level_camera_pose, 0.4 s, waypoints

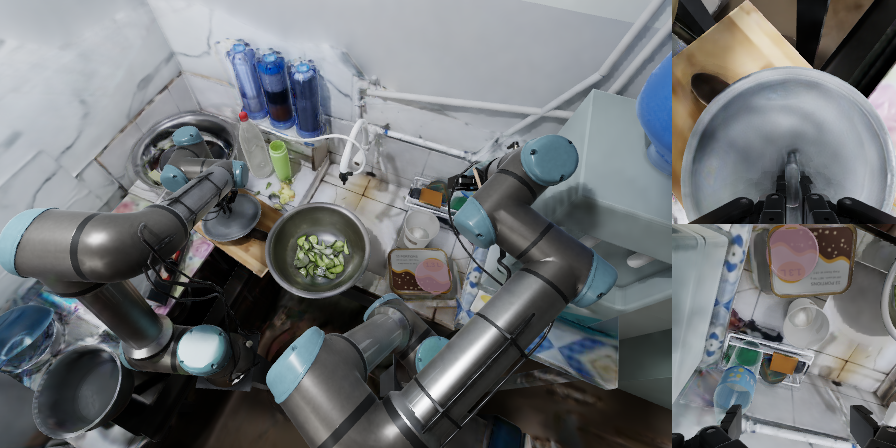R 327 651 467, 3 88 47, -100 0 7, 88. L -392 983 621, 11 98 -17, -96 6 -26, 13. Camera 1077, -1 87 49, 100 1 0
R582663367503588547400500507088 L402746405511598483404506474013

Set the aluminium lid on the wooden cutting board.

L402747405511598483404506474000
